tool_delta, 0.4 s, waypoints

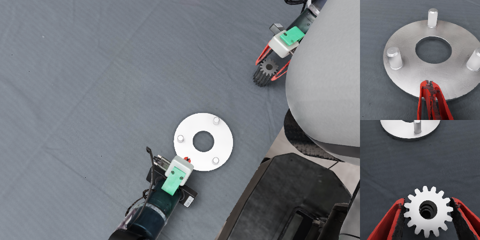R 203 640 297, -55 70 -45, -64 0 77, 42. L 13 691 88, 45 51 73, 84 3 -54, 0. Camera 708, 0 96 26, 100 0 0

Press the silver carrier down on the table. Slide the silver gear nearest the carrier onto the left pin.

R505501493500500500458 L489505501499497499500
